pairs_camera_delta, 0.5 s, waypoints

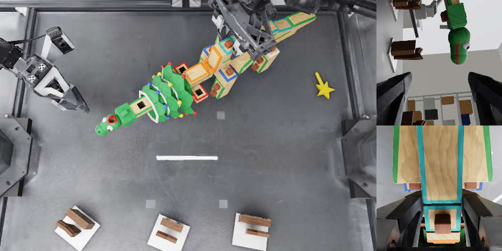R 87 -163 717, -18 37 91, 56 80 -21, 31. L -233 -46 723, 82 53 -22, -8 -27 -96, 56. Camera 806, 0 -29 -96

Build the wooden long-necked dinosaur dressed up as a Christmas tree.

R: position x=+5 y=+6 z=+23 rotation rx=+0.1 ry=+2.2 rz=-0.9 grip=+11 | L: position x=+21 y=+21 z=-7 rotation rx=-1.6 ry=-3.0 rz=+11.5 grip=+1
